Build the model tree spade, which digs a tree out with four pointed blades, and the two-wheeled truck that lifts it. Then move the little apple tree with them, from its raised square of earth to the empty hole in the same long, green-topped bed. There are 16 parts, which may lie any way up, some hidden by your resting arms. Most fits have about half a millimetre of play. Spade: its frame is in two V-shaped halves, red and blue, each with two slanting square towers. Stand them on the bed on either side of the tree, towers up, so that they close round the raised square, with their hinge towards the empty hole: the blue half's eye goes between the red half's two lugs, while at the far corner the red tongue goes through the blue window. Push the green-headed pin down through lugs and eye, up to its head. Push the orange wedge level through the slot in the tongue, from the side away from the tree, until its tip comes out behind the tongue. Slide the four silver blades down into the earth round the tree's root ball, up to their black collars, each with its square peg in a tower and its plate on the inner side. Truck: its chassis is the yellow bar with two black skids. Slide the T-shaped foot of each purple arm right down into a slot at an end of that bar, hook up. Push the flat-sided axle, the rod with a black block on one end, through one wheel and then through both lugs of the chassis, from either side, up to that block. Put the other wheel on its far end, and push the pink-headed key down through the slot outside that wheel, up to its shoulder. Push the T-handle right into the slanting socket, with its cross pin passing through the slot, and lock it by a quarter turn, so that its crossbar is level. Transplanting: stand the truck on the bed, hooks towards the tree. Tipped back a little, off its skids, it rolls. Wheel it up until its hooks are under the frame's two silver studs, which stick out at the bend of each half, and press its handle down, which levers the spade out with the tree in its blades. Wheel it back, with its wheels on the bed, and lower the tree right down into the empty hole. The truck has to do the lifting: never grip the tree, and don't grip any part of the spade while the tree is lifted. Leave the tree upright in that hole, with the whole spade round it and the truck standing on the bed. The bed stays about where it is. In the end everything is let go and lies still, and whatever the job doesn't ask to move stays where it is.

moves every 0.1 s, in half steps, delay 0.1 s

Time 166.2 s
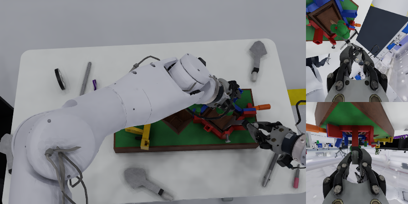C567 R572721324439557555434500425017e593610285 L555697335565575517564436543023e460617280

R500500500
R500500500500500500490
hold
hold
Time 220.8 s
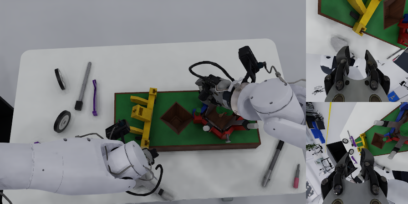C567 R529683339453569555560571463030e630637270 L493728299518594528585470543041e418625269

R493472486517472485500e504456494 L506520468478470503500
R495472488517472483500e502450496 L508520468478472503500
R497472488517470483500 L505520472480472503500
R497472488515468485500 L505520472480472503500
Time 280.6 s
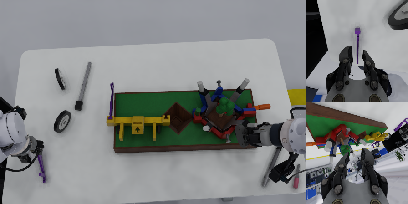C567 R559705312450582527417464457030e638607251 L403743306498600504595501530027e398626248

L500514502
L500512502
L500512500
L500514500
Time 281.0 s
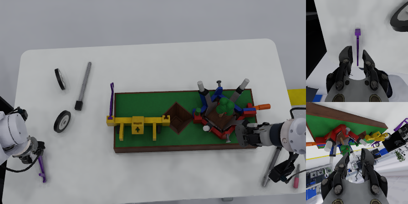C567 R559705312450582527417464457030e638607251 L403745307498600504595501530027e398627250

L500512500
L500512500
L500512502
L500512500
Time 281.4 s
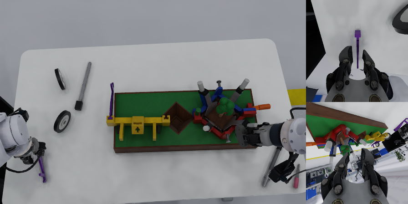C567 R559705312450582527417464457030e638607251 L403748307498600504595501530027e399629251

L500512500
L502514500
L502512500
L500512502
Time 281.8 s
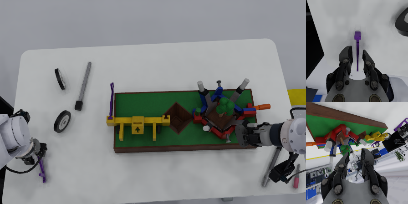C567 R559705312450582527417464457030e638607251 L403750307498600504595501530027e399630252

L500512502
L500512500
L500506500
hold
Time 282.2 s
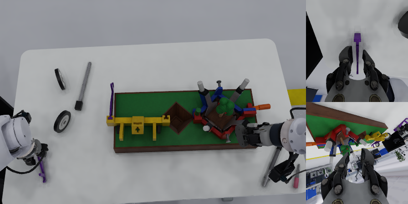C567 R559705312450582527417464457030e638607251 L403752307498600504595501530027e400632253

Le494504494
Le494504494
hold
hold
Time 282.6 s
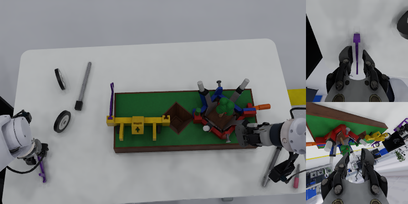C567 R559705312450582527417464457030e638607251 L403752307498600504595500530027e399632252

L498500498500498498473
L498500500500498498473
L500500500500500500485
L502500500500502500495
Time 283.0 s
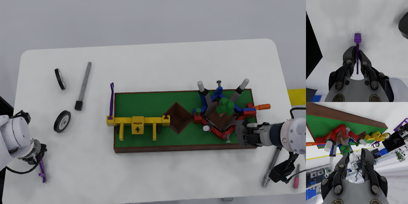C567 R559705312450582527417464457030e638607251 L403753307499600504595500531006e399632252

L502500500500500500495
L502500500500500500495
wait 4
L500486500
L500474500
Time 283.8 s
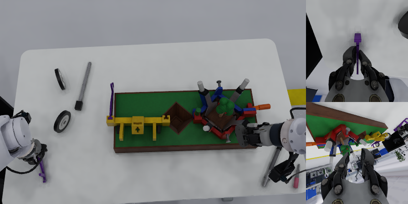C567 R559705312450582527417464457030e638607251 L403752307499600504595500530006e399632252

L504462502502506500495
L510458502502512500495
L524466505500524500495
L532476508500534498495
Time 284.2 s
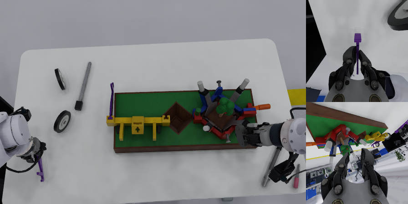C567 R559705312450582527417464457030e638607251 L405745307499600504597500523006e398628250

L538480506500536498495
L536478504502536500495
L540478506502538500495e500492496
L540478506502538498495e500494498
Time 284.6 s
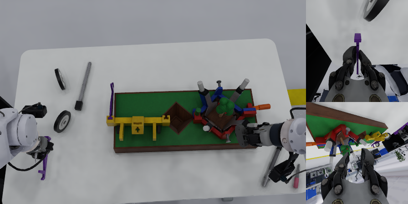C567 R559705312450582527417464457030e638607251 L412741309500600505600500496006e399624251

L545478512502538496495
L545476514502538498495
L549476520504538500495
L549476522504538500495
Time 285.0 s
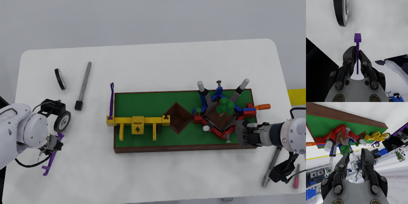C567 R559705312450582527417464457030e638607251 L422737311504600506595498469006e401622252

L553474525504538498495
L553472527506538498495e511494513
L555472529506538498495e511496513
L557474527506538498495
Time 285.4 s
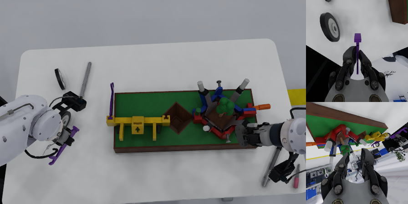C567 R559705312450582527417464457030e638607251 L432732316507599508582499443006e404620256

L555474529506538500495
L555472529506538502495
L555472533506536502495
L555472533506536502495
